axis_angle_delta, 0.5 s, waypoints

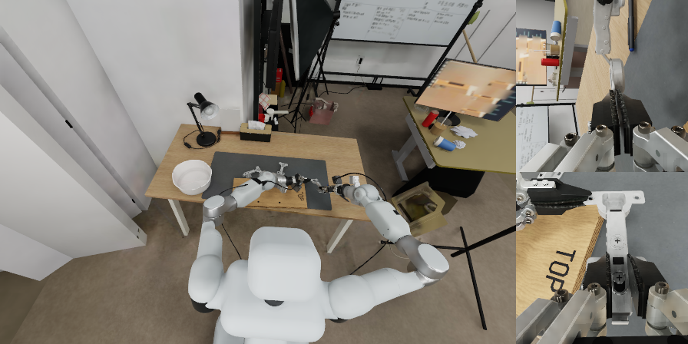R 626 -290 100, 53 47 -71, 36 -88 -31, 16. L 684 -226 92, 36 -88 -32, -30 21 -93, 2. Camera -124 51 1162, 62 3 -79, 7 -100 2

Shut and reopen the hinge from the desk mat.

right position: -0.1 0.0 -0.2; rotation: -0.70 0.59 0.40 0.1; gripper: 0.0
left position: 0.1 0.0 0.0; rotation: -0.50 0.75 0.43 1.6; gripper: 0.0
